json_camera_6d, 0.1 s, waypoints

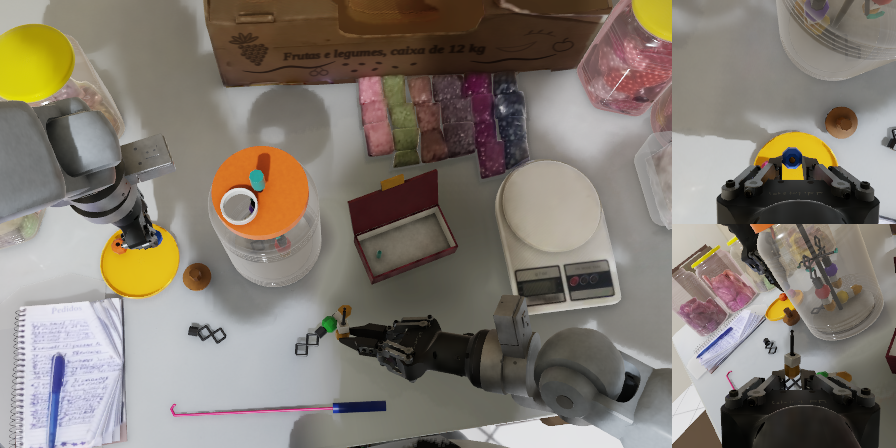R 17 149 898, -87 -7 48, 44 -52 73, 17. L -262 19 966, 3 31 95, 36 88 -30, 22. Camera 980, 0 -33 -95
{"right": {"position": [0.017, 0.149, 0.898], "rotation": [-0.202, -0.850, -0.487, 0.445, -0.523, 0.727], "gripper": 0.017}, "left": {"position": [-0.262, 0.019, 0.966], "rotation": [0.931, -0.355, 0.084, 0.364, 0.882, -0.300], "gripper": 0.022}}

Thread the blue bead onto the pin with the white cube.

{"right": {"position": [0.017, 0.149, 0.898], "rotation": [-0.198, -0.856, -0.478, 0.447, -0.513, 0.733], "gripper": 0.002}, "left": {"position": [-0.262, 0.019, 0.966], "rotation": [0.931, -0.355, 0.084, 0.363, 0.882, -0.300], "gripper": 0.012}}
